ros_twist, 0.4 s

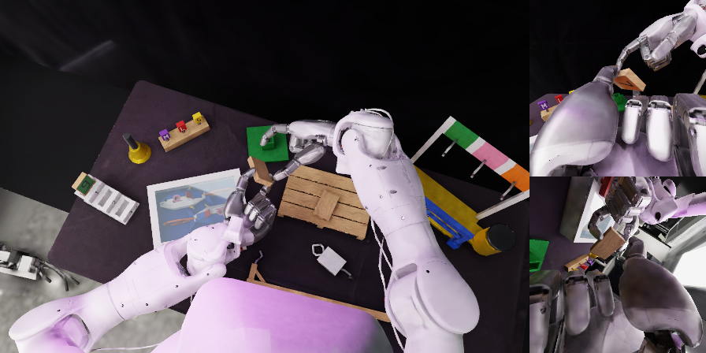R 505 97 200, -61 50 -62, -78 -53 34, 90, tips -66 -43 197, -65 -150 197, -27 -77 97, -7 -80 91, 11 -88 81. L 467 120 187, 91 -13 40, 20 -70 -68, 42, tips -52 70 195, -51 122 196, -27 77 97, -6 80 92, 12 87 83. Camera 179 28 1032, 32 10 -94, 28 -96 0

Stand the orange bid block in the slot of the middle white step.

right_twist: {linear: {x: 0.000, y: 0.000, z: 0.000}, angular: {x: 0.00, y: 0.00, z: 0.00}}
right_gripper: {position: 0.092}
right_thumb: {thumb_x: 0.000, thumb_y: 0.000, thumb_z: 0.000}
right_index: {index_x: 0.000, index_y: 0.000, index_z: 0.000}
right_middle: {middle_x: 0.000, middle_y: 0.000, middle_z: 0.000}
right_ring: {ring_x: 0.000, ring_y: 0.000, ring_z: 0.000}
right_little: {little_x: 0.000, little_y: 0.000, little_z: 0.000}
left_twist: {linear: {x: 0.021, y: 0.125, z: 0.006}, angular: {x: -0.48, y: 0.12, z: 0.37}}
left_gripper: {position: 0.000}
left_thumb: {thumb_x: 0.000, thumb_y: 0.000, thumb_z: 0.000}
left_index: {index_x: 0.000, index_y: 0.000, index_z: 0.000}
left_middle: {middle_x: 0.000, middle_y: 0.000, middle_z: 0.000}
left_ring: {ring_x: 0.000, ring_y: 0.000, ring_z: 0.000}
left_little: {little_x: 0.000, little_y: 0.000, little_z: 0.000}
